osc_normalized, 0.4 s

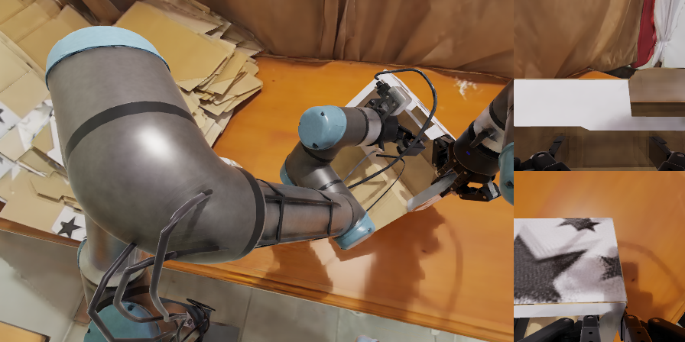R 386 -230 213, -1 2 -100, -81 -58 0, 21. L 554 -184 172, 51 -67 -54, -80 -59 -2, 88. Camera 75 13 772, 44 19 -88, 22 -97 -10

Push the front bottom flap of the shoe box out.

[0.000, 0.000, 0.000, 0.000, 0.000, 0.000, 1.00, 0.101, -0.078, -0.065, -0.043, -0.038, 0.000, -1.00]
